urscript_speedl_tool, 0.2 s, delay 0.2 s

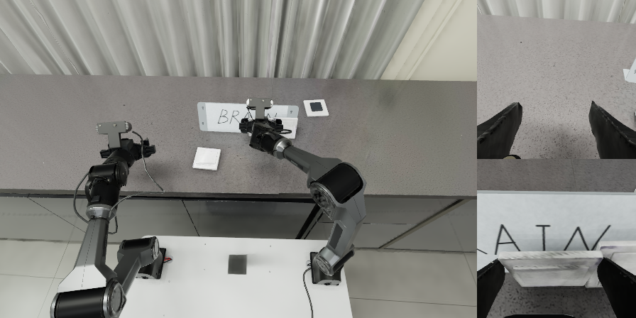R 69 704 606, 6 63 77, 100 -2 -7, 86. L -319 624 464, -10 55 83, 99 4 9, 65. Camera 785, -1 84 54, 100 1 0

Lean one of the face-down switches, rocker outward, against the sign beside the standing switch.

speedl(in_tool([0.002, 0.000, -0.001, 0.00, 0.00, 0.00]), a=5) # right
rq_move(139) # right
speedl(in_tool([0.000, 0.000, 0.000, 0.00, 0.00, 0.00]), a=5) # left
rq_move(82) # left
